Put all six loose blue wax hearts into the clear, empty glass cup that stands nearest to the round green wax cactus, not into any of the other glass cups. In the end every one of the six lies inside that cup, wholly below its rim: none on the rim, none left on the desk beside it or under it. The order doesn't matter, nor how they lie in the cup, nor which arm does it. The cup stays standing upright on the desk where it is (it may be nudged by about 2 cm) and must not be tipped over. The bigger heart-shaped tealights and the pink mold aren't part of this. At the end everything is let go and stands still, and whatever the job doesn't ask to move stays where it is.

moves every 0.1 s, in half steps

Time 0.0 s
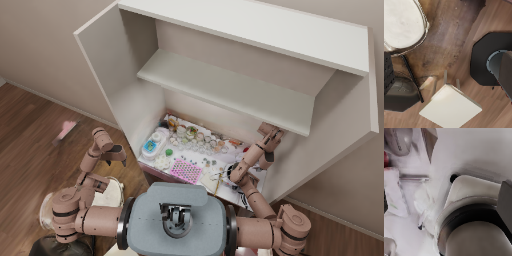C558 R603791372499600501490500400082e560747336 L394794372500600496600500494082e369762338

L543498497502502499500e531504509
L630488491506506499500e597506528
L697474478511512498500e650502535
L671470473512514497500e632496525
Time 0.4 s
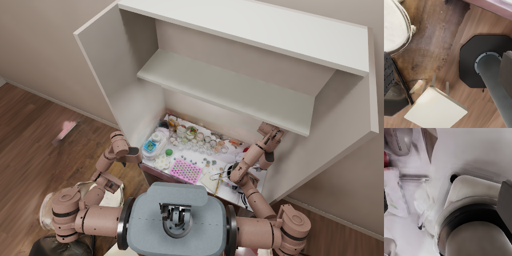C558 R603791372499600501490500400082e560747336 L421791368501600500600499491082e385763342

L581482486508510498500e565496510
L515494498
L495498503
L494498501
L494498501
L495498503
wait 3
L512500504e507498503
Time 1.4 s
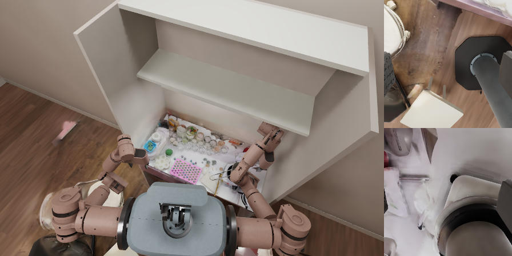C558 R603791372499600501490500400082e560747336 L428789367502600503599499488082e393762343

L549500519502504496500e521488511
L598498538506510491500e540476520
L638494554511514491500e560464529
L662492563515518491500e574454532
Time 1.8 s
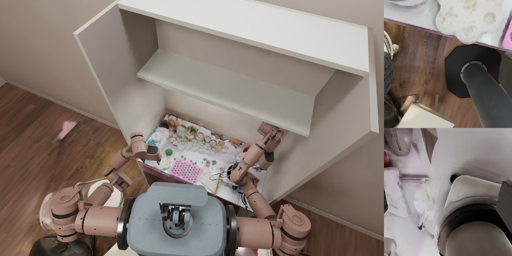C558 R603791372499600501490500400082e560747336 L449789376507599508598494481082e401757347

L678488569521520492500e581446530
L680486573526520493500e587440527
L670482572530520496500e582438520
L653478566530518496500e577440514
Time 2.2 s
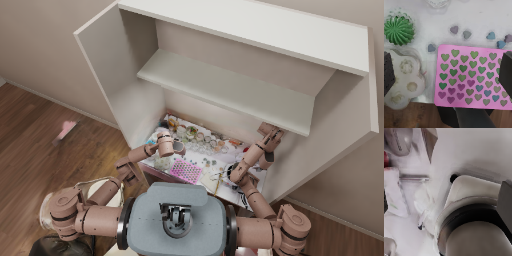C558 R603791372499600501490500400082e560747336 L484787391514596525594495466082e417746352

L627476558528516497500e565448507
L595478545523514500500e551458504
L556486527514508501500e533474501
L521492511507502500500e513490499
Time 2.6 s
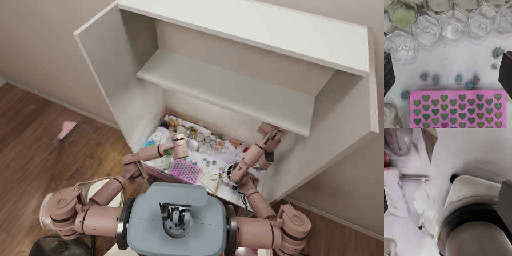C558 R603791372499600501490500400082e560747336 L501783398518591536591499458082e426739353

L505498504
hold
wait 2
L502506496498498501500e502498499
L506524491498490501500e505500497
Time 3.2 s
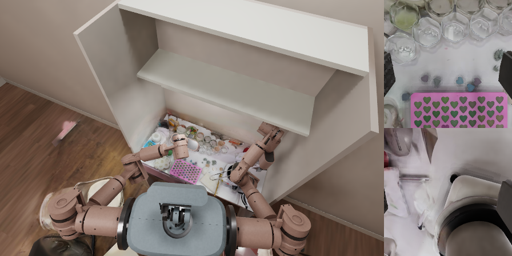C558 R603791372499600501490500400082e560747336 L501784399516591537592500461082e427738352

L511544487498482501500e509502495
L509562480498476501500e510502494
L507572477500472500500e511504491
L504574479501472502500e513504490
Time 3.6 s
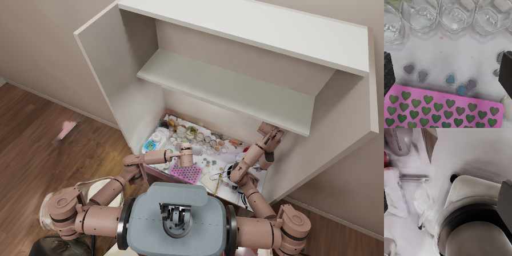C558 R603791372499600501490500400082e560747336 L503796395509591539598499479082e429738351

L499570482501476502500e515502491
L497556488501480502500e512502493
L498536492501488502500e509502495
L500514496e503502498
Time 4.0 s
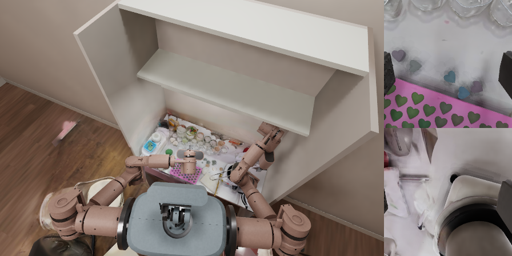C558 R603791372499600501490500400082e560747336 L503806393504591541600500492082e431739350

hold
hold
hold
hold
L500510500500500500460
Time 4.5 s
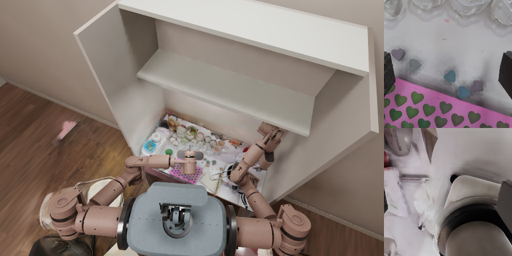C558 R603791372499600501490500400082e560747336 L503807392504591541600500492071e431739350

L500520500500500500460
L499524498500500500464
L499526498500500500477
L499526498500500500490e497494507
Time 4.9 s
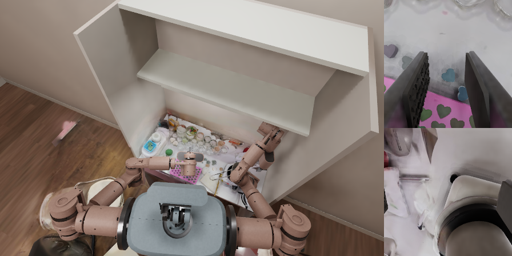C558 R603791372499600501490500400082e560747336 L503812392504591540600500492026e431741349

L499526498e496490509
L498524504
L498524501
L498524501
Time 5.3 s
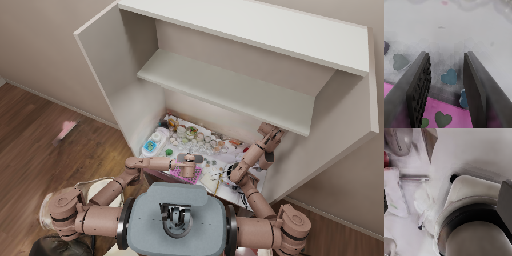C558 R603791372499600501490500400082e560747336 L503816392504591541600500491024e431740349

L500524500
L500520500
L499514498e500490507
L498506501500500500483e499484510
